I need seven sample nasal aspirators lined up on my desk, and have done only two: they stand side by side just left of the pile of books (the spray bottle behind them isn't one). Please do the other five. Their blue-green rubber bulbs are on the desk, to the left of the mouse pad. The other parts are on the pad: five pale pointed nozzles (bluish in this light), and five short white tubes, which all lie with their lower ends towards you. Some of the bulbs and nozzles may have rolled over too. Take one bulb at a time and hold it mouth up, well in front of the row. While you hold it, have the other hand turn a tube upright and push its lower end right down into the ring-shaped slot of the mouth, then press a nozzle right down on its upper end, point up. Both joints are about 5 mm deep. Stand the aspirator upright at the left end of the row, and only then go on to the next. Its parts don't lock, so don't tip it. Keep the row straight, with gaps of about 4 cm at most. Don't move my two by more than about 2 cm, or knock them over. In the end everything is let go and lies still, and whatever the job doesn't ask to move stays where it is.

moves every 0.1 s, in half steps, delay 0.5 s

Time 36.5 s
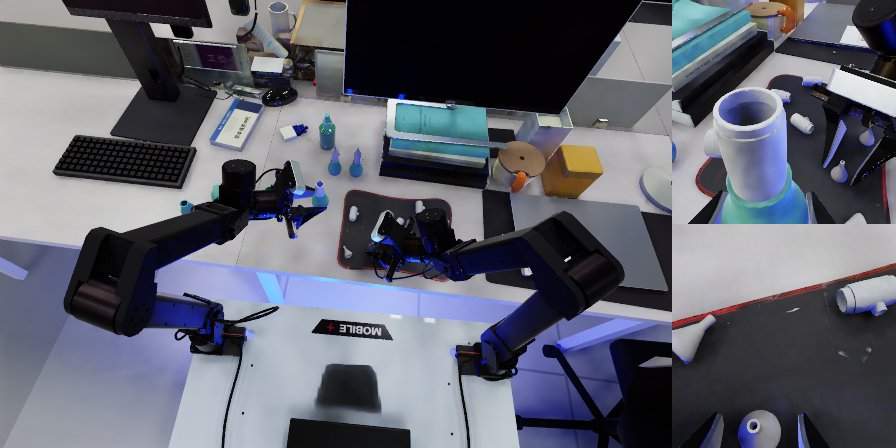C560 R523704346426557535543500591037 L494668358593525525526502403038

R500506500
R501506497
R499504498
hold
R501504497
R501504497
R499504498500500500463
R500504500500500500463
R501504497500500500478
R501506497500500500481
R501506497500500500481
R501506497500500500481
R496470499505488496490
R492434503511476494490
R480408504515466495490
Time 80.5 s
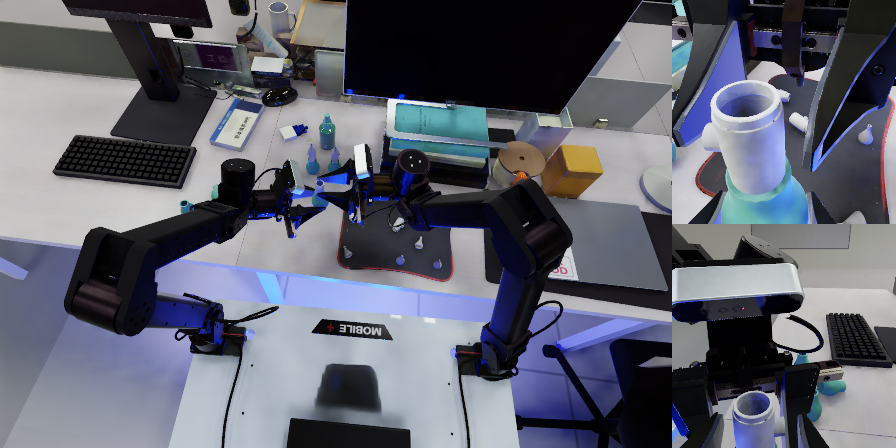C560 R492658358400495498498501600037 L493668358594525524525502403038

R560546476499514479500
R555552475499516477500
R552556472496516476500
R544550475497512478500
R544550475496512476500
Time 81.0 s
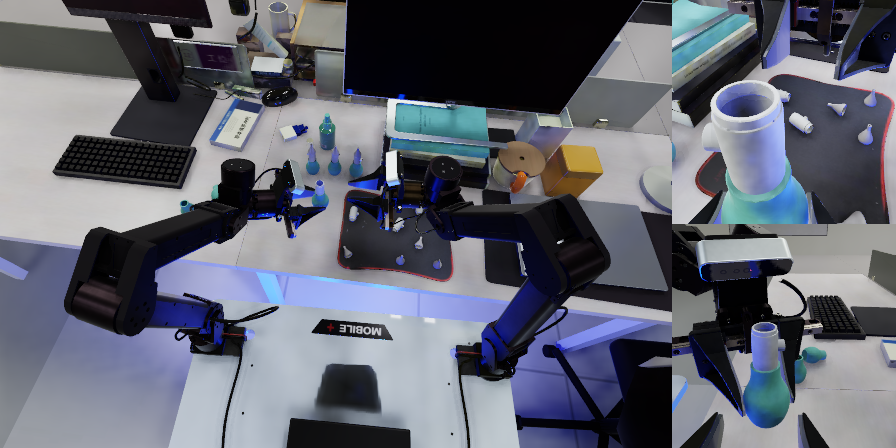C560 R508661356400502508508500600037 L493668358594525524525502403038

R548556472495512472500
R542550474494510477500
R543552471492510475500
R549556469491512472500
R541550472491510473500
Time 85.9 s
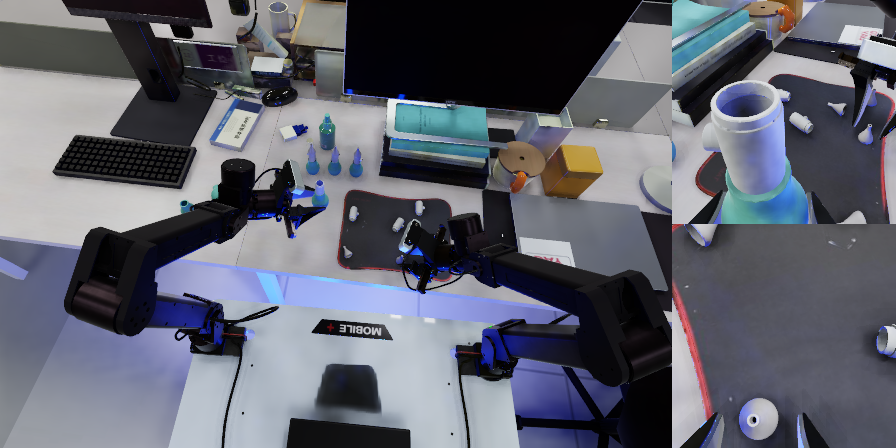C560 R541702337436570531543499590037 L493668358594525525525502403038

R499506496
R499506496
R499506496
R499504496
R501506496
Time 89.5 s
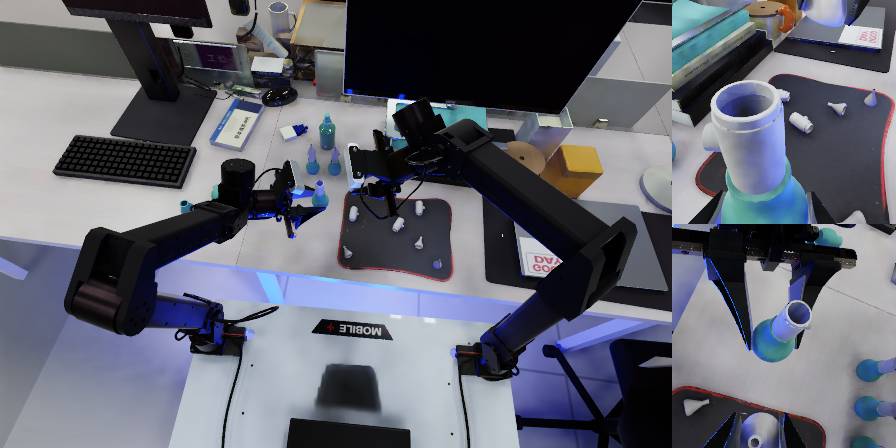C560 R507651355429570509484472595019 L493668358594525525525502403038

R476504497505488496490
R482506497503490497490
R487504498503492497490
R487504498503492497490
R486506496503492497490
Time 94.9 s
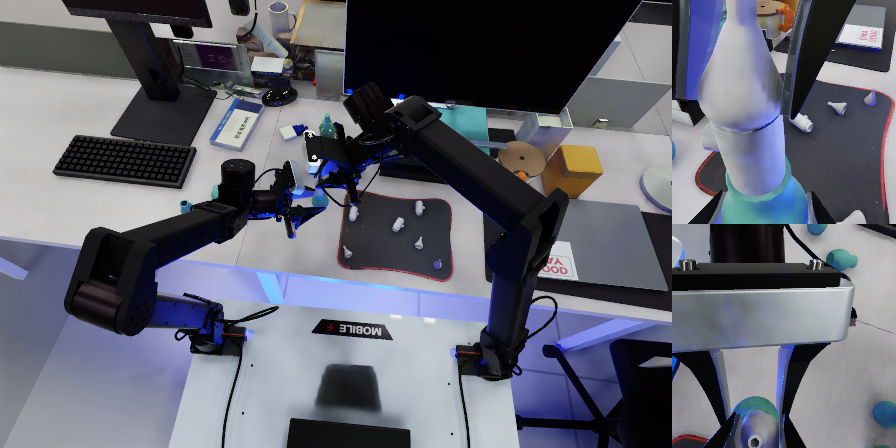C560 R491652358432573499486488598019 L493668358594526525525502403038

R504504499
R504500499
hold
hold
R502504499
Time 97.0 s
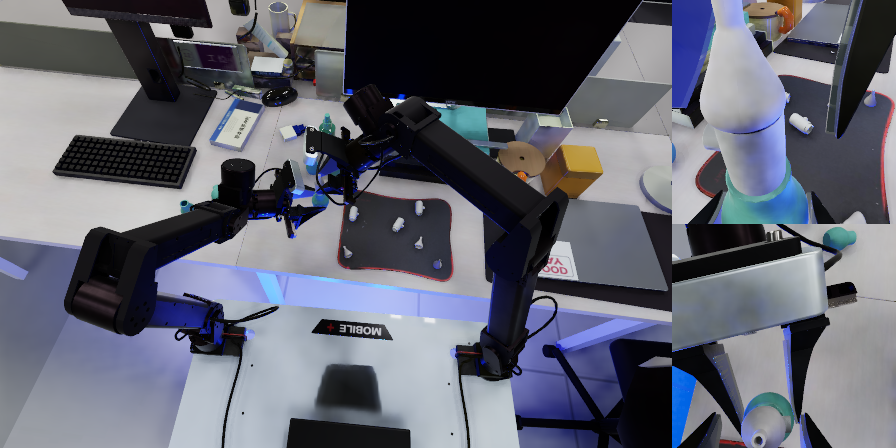C560 R492653357433574499499500600040 L494668358594525524525502403038

R526460502501502504500
R526462502496514499500 L488514527499486503490
R520468502493524498500 L478524554499472503490
R511482501493522498500 L477524552498472501490
R509490503493524498500 L476522554500472500490
R510494505492526496500 L473522564500468500490
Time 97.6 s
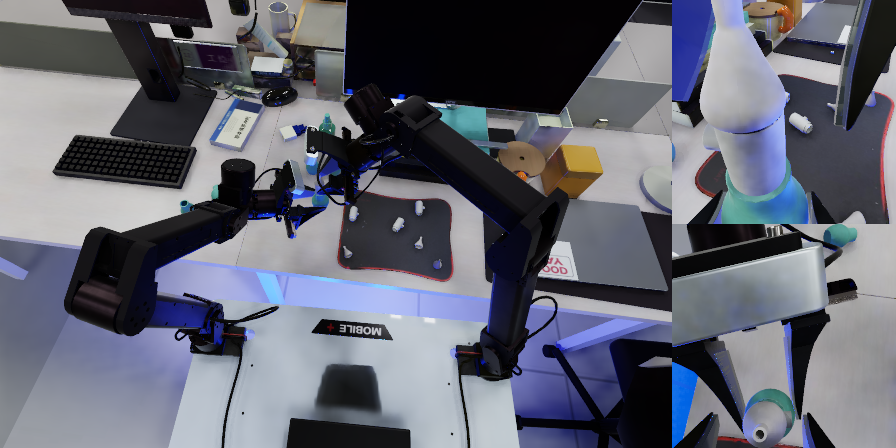C560 R493653357434575499499500600041 L494668358594525524525502403038

R508494506492526496500 L474520561500470500490
R508498506492526496500 L472518562500470500490
R508500506492528496500 L469520567502468499490
R506502506493526498500 L471516564502470499490
R507506508493526498500 L471514566502470499490
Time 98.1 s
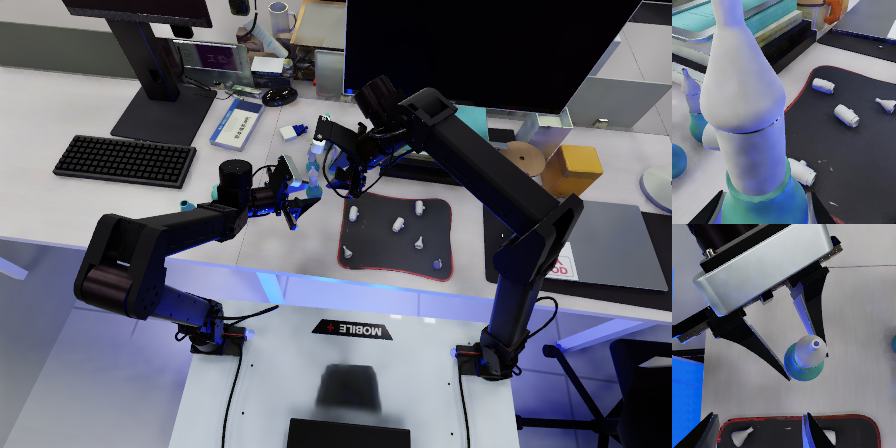C560 R498649358438578506517505598041 L489673369587527541542501409038

R508510510493528498500 L469514571502468499490
R506508511495526497500 L471514564503470501490
R504512511493528498500 L470516563503468501490
R504518513492530496500 L468520568502464499490
R502516512495526497500 L472518556502470499490
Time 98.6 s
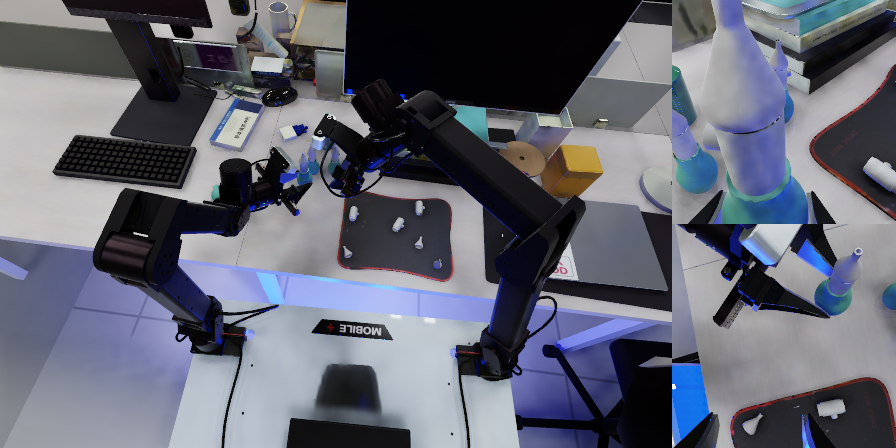C560 R501651358446583513538510592041 L482679383575528559562501421038

R502524514492530496500 L473520553502468499490
R505534515490534495500 L473528559502462499490
R502526514493524498500 L480522540502472499490
R502526514493526498500 L481528532504480499490
R504532518492534496500 L482540535504484499490
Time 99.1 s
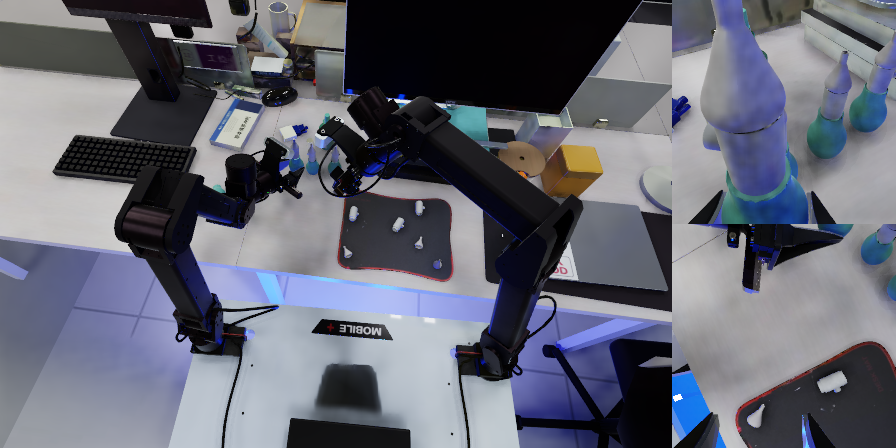C560 R503656359455587518558513580041 L476684398558530576579502439038

R506546519489540493500 L485544526502490499490
R506548519489540491500 L492532513504494499490
R506546517489540493500 L496516506
R508546516489542493500 L497512503
R509544516487542494500 L497506503
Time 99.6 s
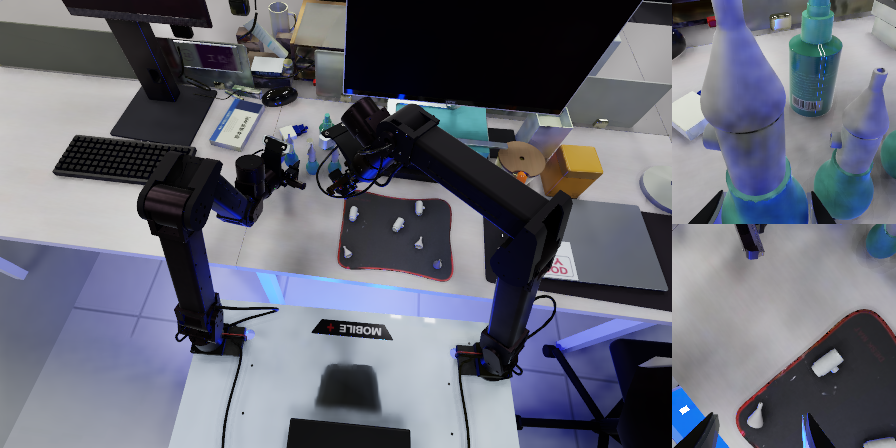C560 R506663361465591521575514564041 L471692408542530586589503455038

R509544516487542492500 L496504501
R510540518489540491500 L496500501
R512536517491538492500
R508524512494528496500 L496502501
R508518510494524496500
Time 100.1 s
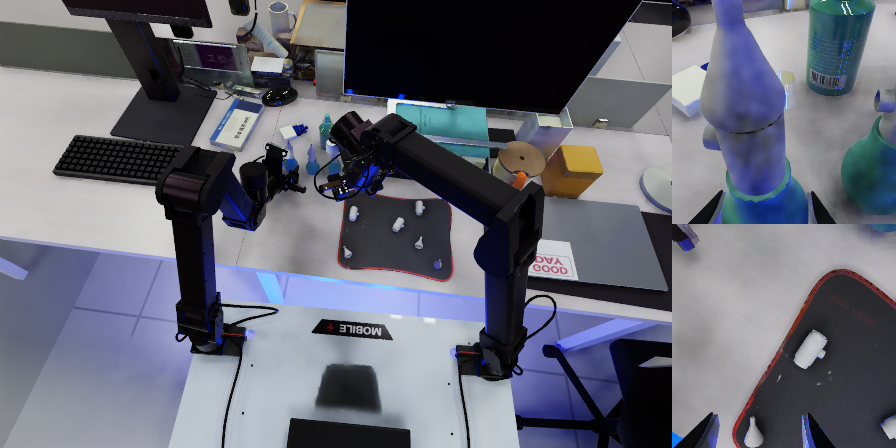C560 R508675363481596520593511535041 L470700410540530587590503458038

R506516511495522497500
R508516510494520496500
R506514511495518497500
R505508509497512499500
R505508509497512499500
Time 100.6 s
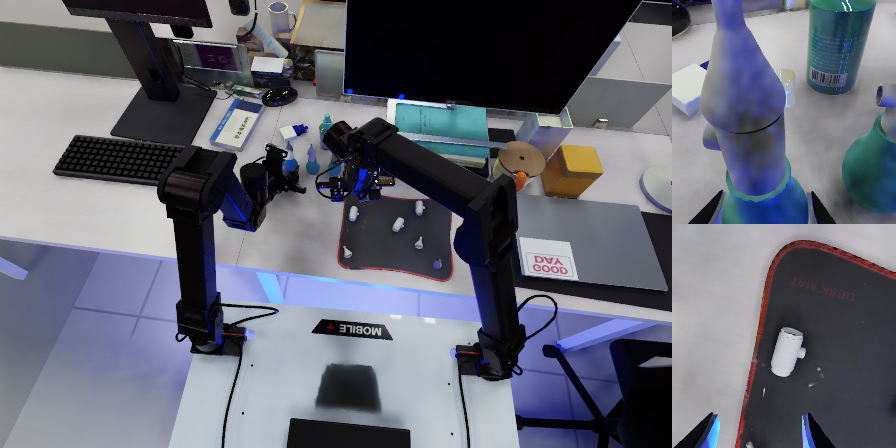C560 R509684365493599514599506508041 L470700411540529587591503458038

R505510509497516497500
R504512507497514497500
R504508505499510498500
R502502506500506500500
R501500508
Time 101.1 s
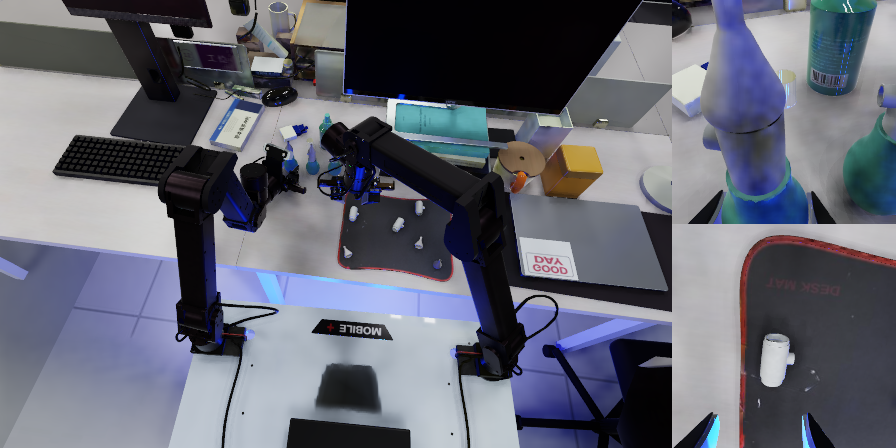C560 R511687367498599510600502495041 L470700411540529587591503458038

R500500506
R501500504
R499498504
R499498504
R499498504
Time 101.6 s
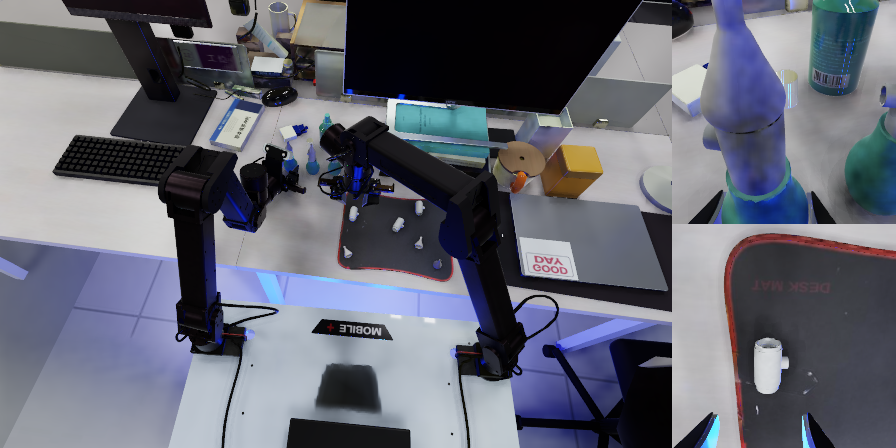C560 R511689367501600508599500487041 L470700411539528587591503458038

R499500504
R499498504
R499498504
R499498504
R499498504
R499500504
R499500504
R499498504 L500500500498500501518
R499498504 L500500500498500501518
L500500500498500501515
L503494501
L503494501
L503494501
L503492501
L494484483
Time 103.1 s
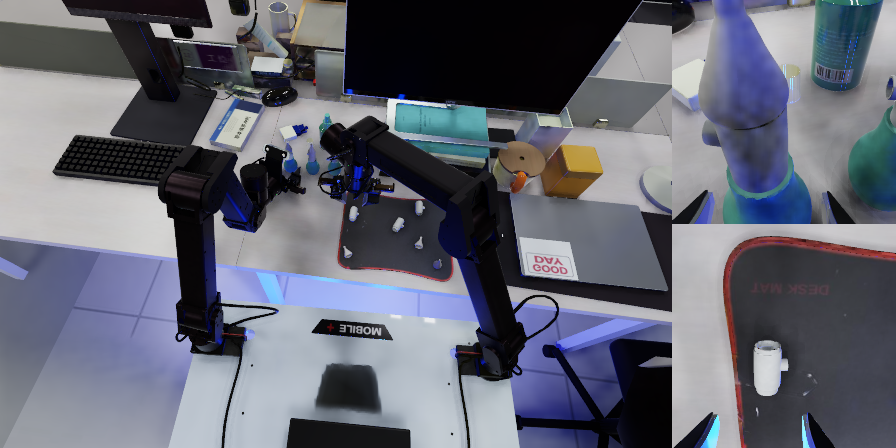C560 R511689367501600508599500487041 L469701411539530587591503459053

L487476466
L479450454
L477430449502502499500
L471422444500504500500
L465430440494504502500
L463450440493504504500
L466466442493504504500
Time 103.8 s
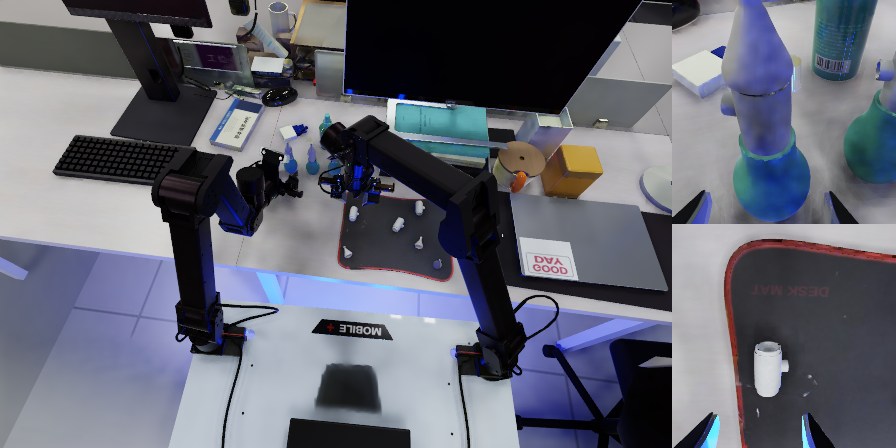C560 R511689368501600508599500487041 L467699406538531587592502460055

L470478449492504503500
L466488448494504502500
L460500444495504504500
L462506443495506504500
L465516446496506501500
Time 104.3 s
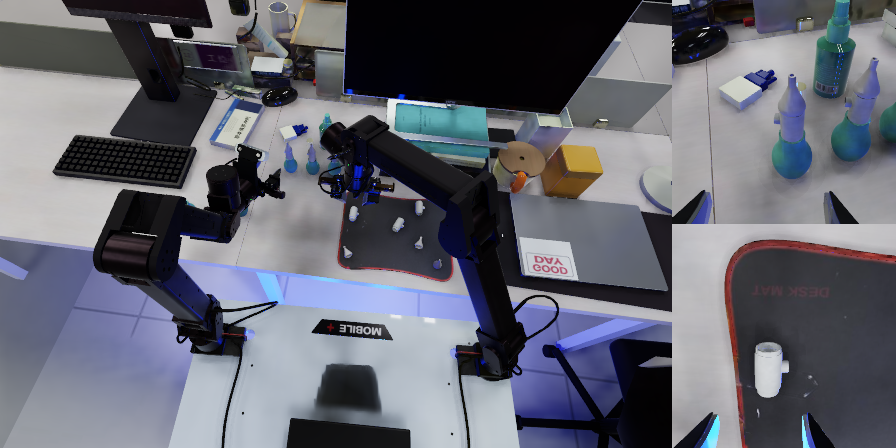C560 R511689368501600508599500487041 L458681393537531588592502460055

L465528446496506501500
L466530448497506503500
L470532453499506503500
L477534457499506503500
L482528466501506502500
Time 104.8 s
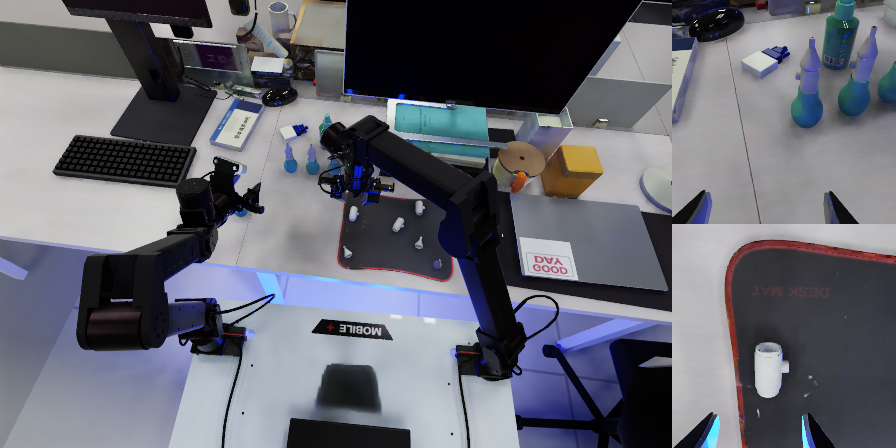C560 R511689368501600508599500487041 L447679380536535587592502461055

L486516475503508501500
L492508484503508501500
L498508486503506501500
L497510484
L498508486
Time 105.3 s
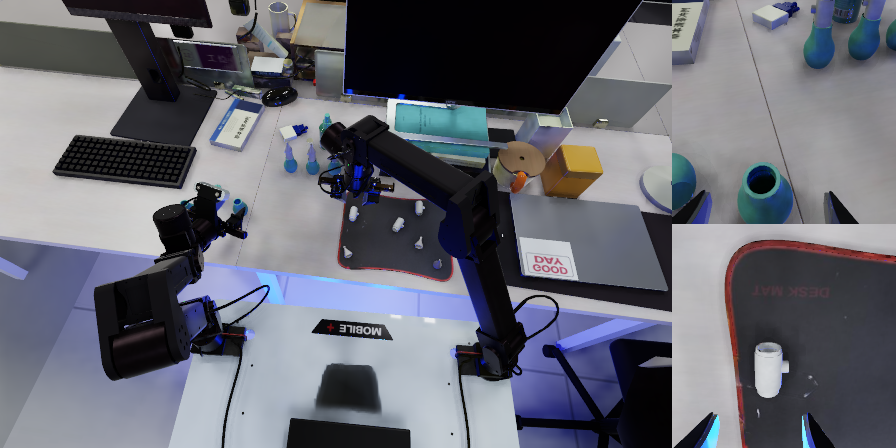C560 R511689368501600508599500487041 L438688368535539585592501461055

L499504490503506501500
L499504490503506501500
L499506490
L502502493
L503500495
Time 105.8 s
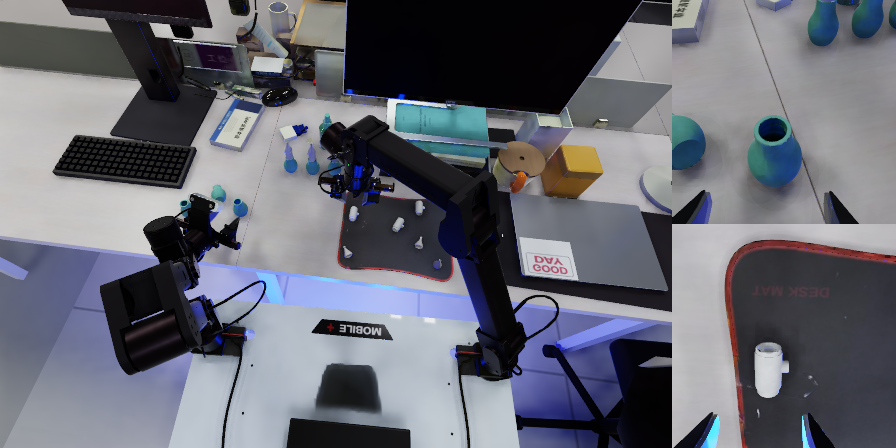C560 R511689368501600508599500487041 L434692364536539585592501461055

L502500493
L504498494
L506498498
L506498500
L506496500
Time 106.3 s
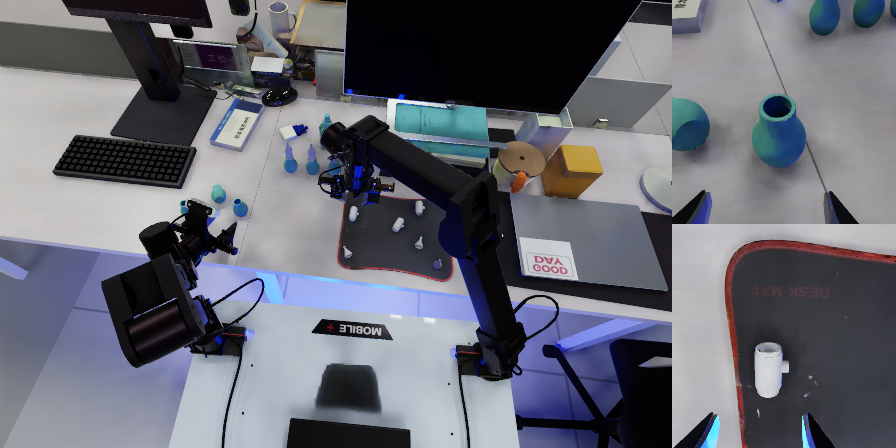C560 R511689368501600508599500487041 L433694362536539585592501460055

L506494500
L506496500
L506496500
L506496500
L506496500
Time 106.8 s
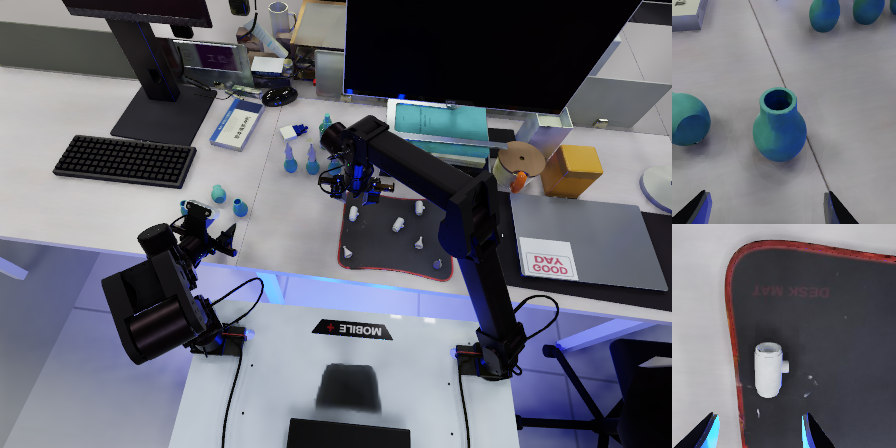C560 R511689368501600508599500487041 L432694361536539585592501460055

L506496500
L506496500
L506496500
L504496499
L502498499
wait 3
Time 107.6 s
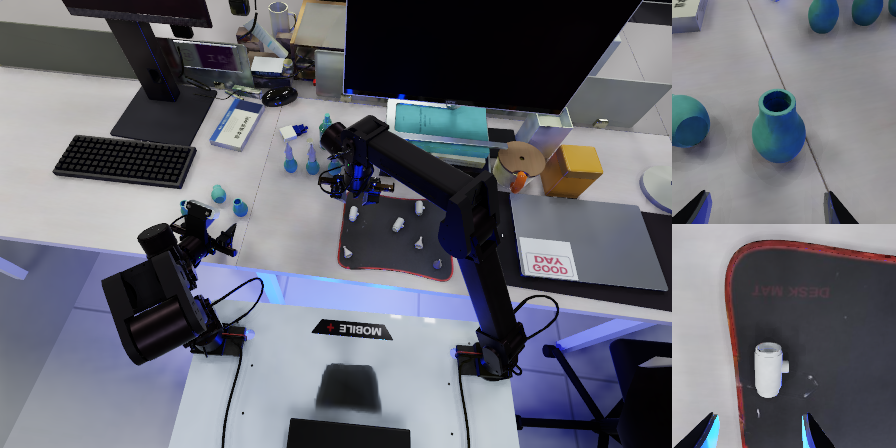C560 R511689368501600508599500487041 L432694361537539585592502460055

hold
R502512499 L505502509
R503524501500502500500 L510508518502500499500
R503530503 L506508525506498498500
R501528504 L504506526508496497500
R501530504500504500500 L504504526508496499500
R501530502 L506504525508496499500
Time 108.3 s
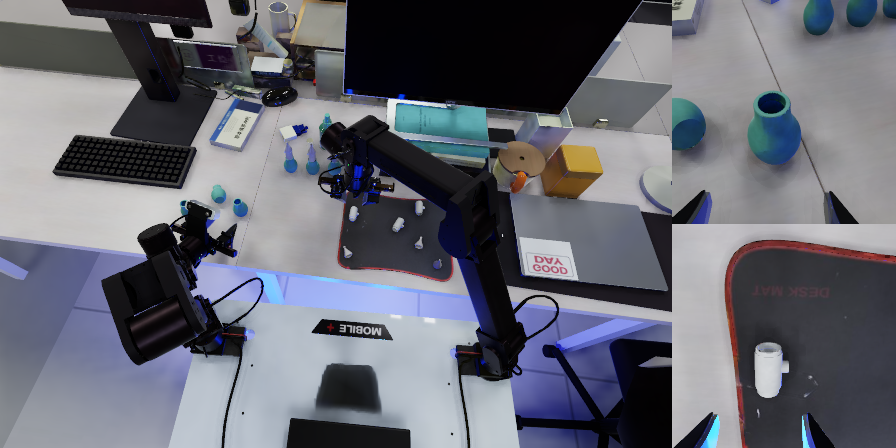C560 R511689368501600508599500487041 L433694361538538584591502458055

R501532502 L506504525509496497500
R501530504 L506502525509496497500
R501520504 L502496518508496499500
R501514502 L499496517506496500500
R502510499 L501502516
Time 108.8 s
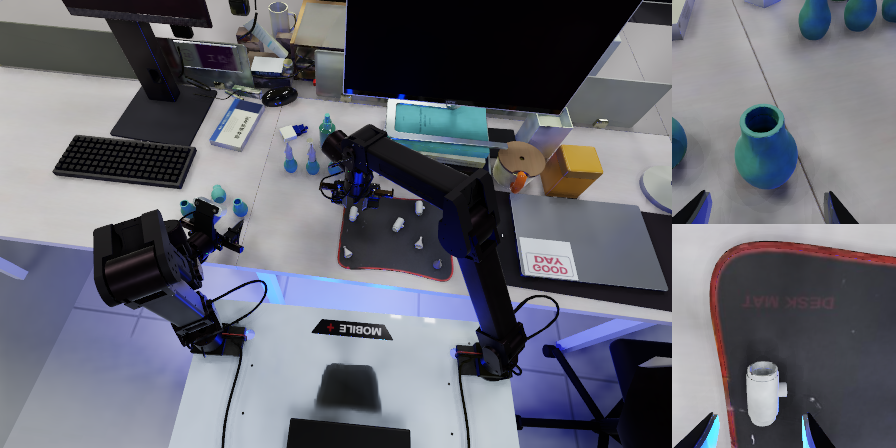C560 R512696368501600508599500486041 L436697366540535585590501457055

R501512497 L503504516
R502510499 L502504514
R500510500 L502504514
R502510499 L502504514
R502508499 L501502508
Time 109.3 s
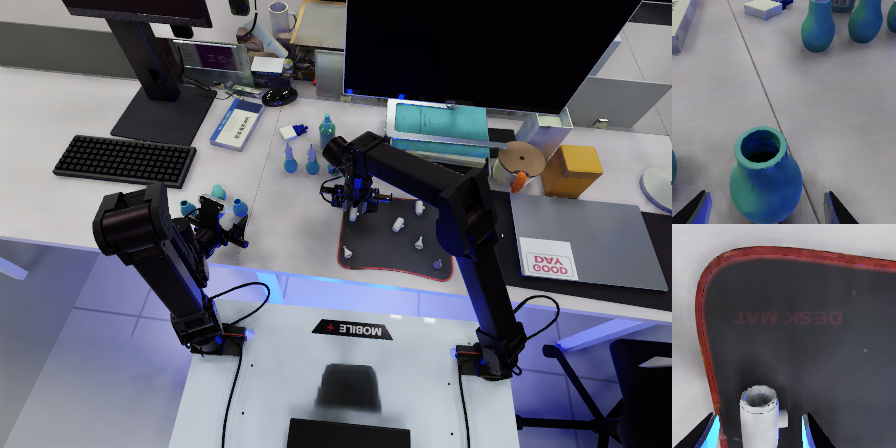C560 R512701369501600509599500485041 L438698371540531586590502457055

R502506499 L499500503
R501504497 L499502503
R501504497
hold
hold
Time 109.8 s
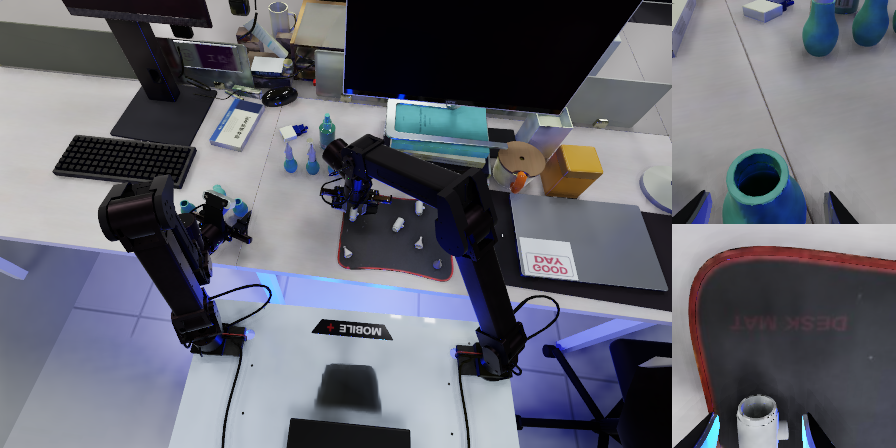C560 R512702369501600509599500485041 L439699374540530586590502457055

hold
hold
hold
hold
hold
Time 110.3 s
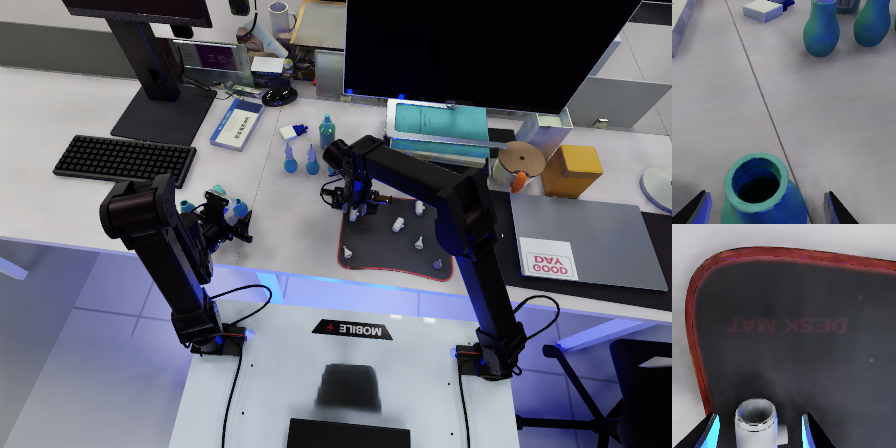C560 R512703369501600508599500485041 L440699375540530587591502458055

R500500500502500499460 L500500500500500500460
R500500500502500499460 L500500500500500500460
R498498501500500500474 L500500500500500500460
R498496501501502502478 L500500500500500500464
R498496501501502502478 L500500500500500500464
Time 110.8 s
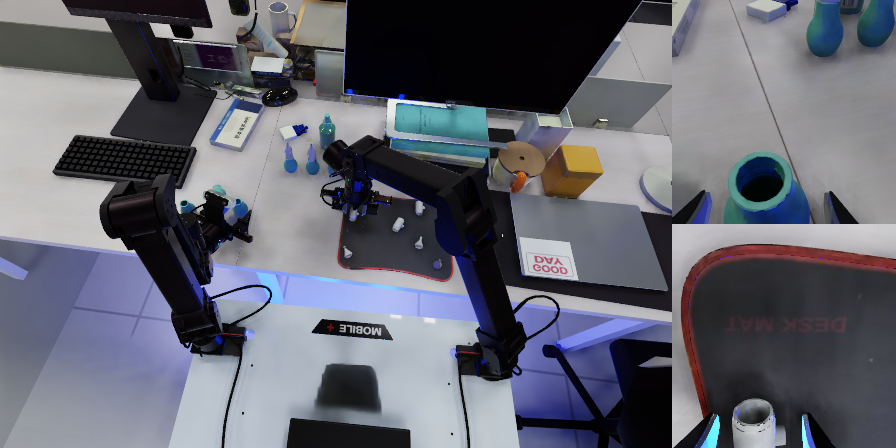C560 R512703369501600508599500485041 L439699375539530587591502459055

R498498501500500500478 L500500500500500500464
R498486501511490507490 L502486499500508500490
R496474499523478511490 L506472498500516500490
R492462503530472515490 L516466492498522501490
R486456509533470518490 L527470487496526499490
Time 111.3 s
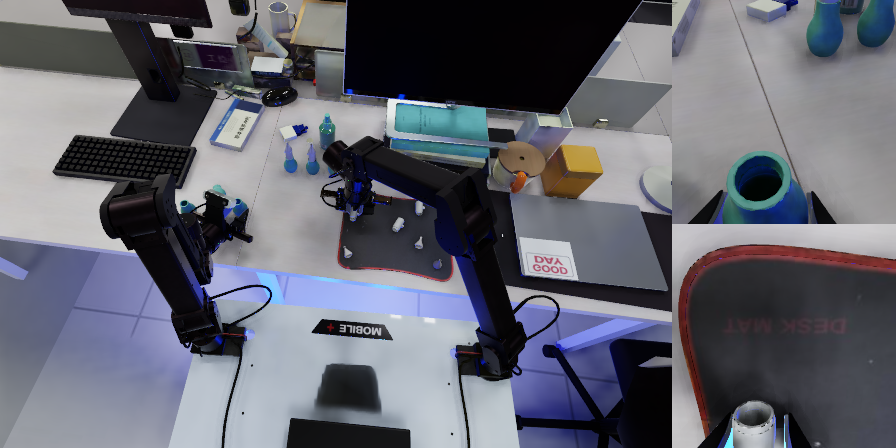C560 R512704369502600509599500484023 L439699375539530587591502459038

R486454509533470518490 L542468482496532499490
R487454504533470518490 L556464479496536499490
R484456503531470517490 L568466476496536499490
R482458504527472517490 L570470475496534499490
R482464502521478514490 L558476477498528501490
